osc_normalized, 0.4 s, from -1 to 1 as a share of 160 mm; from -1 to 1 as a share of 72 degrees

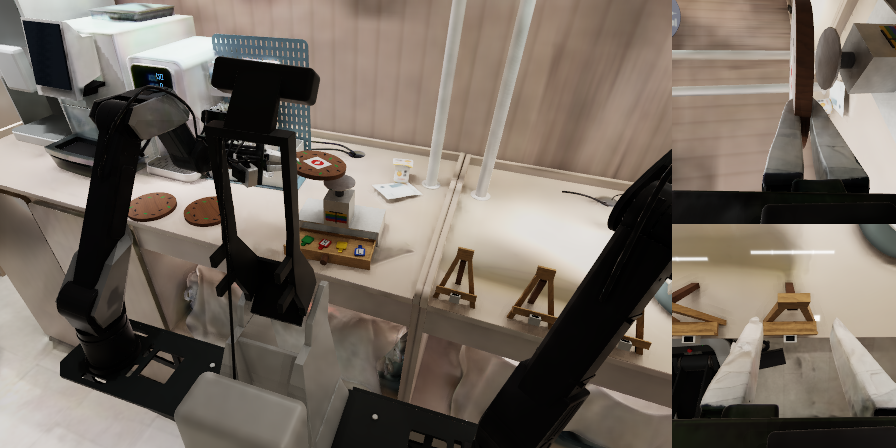R 334 -551 152, 45 -3 -89, -6 -100 0, 51. L 447 160 211, 39 -91 -15, -10 12 -99, 11. Camera -317 -201 652, 76 26 -59, 32 -95 0

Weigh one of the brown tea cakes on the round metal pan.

[0.000, 0.000, 0.000, 0.000, 0.000, 0.000, -0.05, 0.117, -0.176, -0.181, -0.045, -0.023, -0.063, 1.00]
